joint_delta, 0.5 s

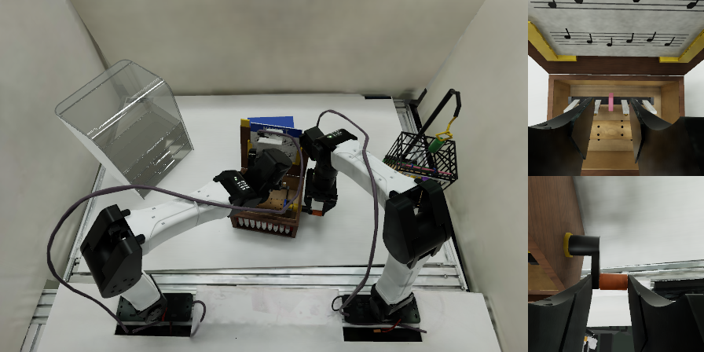R joints 26 107 84 -71 -4 36, 254 -140 107, -9 3 -100, -17 -99 -1, 35. L joints -52 98 75 -21 -32 -29, 336 0 178, 80 -15 -58, -16 -99 3, 37. Camera -80 2 882, 50 1 -87, 1 -100 -1

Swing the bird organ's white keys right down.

R499483504518513504465 L473476415566477477501
